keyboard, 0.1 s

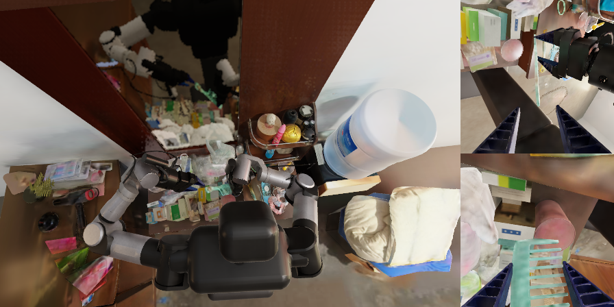R -7 1224 213, -13 99 -10, 39 -4 -92, 59. L -148 1038 188, 61 79 -1, 75 -58 33, 46. Camera 1331, -1 95 32, 100 1 0

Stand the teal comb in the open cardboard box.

R> x19 L> d5 f6 x1
